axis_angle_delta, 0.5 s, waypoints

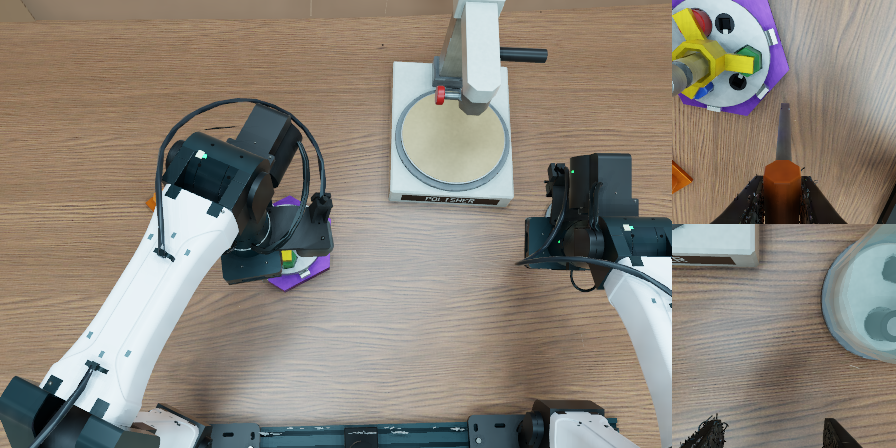R 264 -266 125, 31 -4 -95, -6 -100 2, 42. L 234 135 196, -1 -1 -100, -99 -14 2, 14. Camera 26 45 903, 33 -1 -94, -3 -100 1

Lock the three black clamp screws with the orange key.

right position: 0.0 0.0 0.0; rotation: -0.02 0.94 -0.35 0.1; gripper: 4.2
left position: 0.5 -1.7 0.4; rotation: 0.00 -0.01 1.00 49.7; gripper: 0.0
